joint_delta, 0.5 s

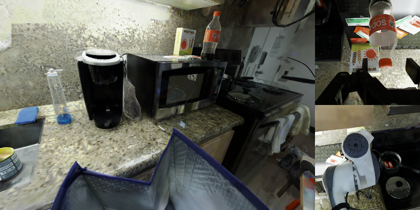R joints 8 -18 -17 -106 -11 130 9, 601 -137 532, 64 -16 -76, 24 97 0, 60. Camera 338 583 365, 61 -66 -43, -71 -70 7

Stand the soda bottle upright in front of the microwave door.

R509561490598540454464499
